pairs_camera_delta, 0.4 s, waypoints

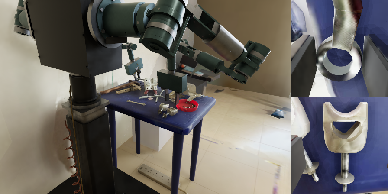R 141 17 996, 8 88 46, 73 26 -63, 56. L -66 -154 1550, 22 81 54, -68 53 -51, 29. Camera 488, 0 -92 -39

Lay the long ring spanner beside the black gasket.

R: position x=+0 y=+0 z=+0 rotation rx=+0.0 ry=+0.0 rz=+0.0 grip=-1 | L: position x=+0 y=+2 z=+1 rotation rx=+0.2 ry=+0.1 rz=-0.1 grip=+11
